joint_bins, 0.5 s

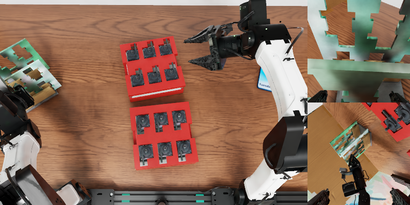R joints 4 108 95 -55 -60 60, 403 -77 258, 13 87 -47, -62 -30 -72, 56. L joints 35 79 32 20 0 -2, 323 478 160, 72 52 -46, 58 -81 1, 53. Camera 31 31 903, 32 0 -95, -1 -100 0

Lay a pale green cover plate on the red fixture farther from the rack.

128 128 128 128 128 128 147 128 128 128 128 128 128 139
